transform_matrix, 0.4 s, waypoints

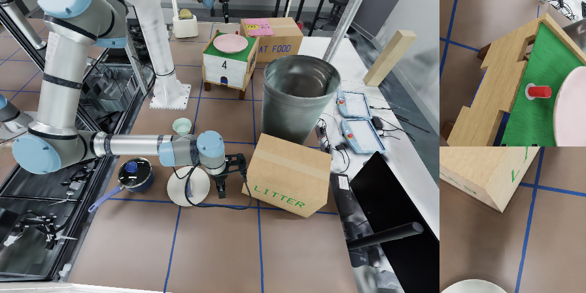R 400 -797 237, 7 2 -100, 18 -98 -1, 88. L 381 365 376, 17 -57 -80, 11 -80 59, 26. Camera 413 -1126 991, -3 57 -82, 100 5 0
right matrix: 0.981 0.185 0.067 0.400 0.184 -0.983 0.018 -0.797 0.069 -0.005 -0.998 0.237; gripper: 0.088
left matrix: 0.980 0.107 0.167 0.381 0.184 -0.801 -0.570 0.365 0.072 0.589 -0.805 0.376; gripper: 0.026

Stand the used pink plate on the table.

left matrix: 0.970 0.176 0.169 0.378 0.244 -0.698 -0.673 0.284 0.000 0.694 -0.720 0.375
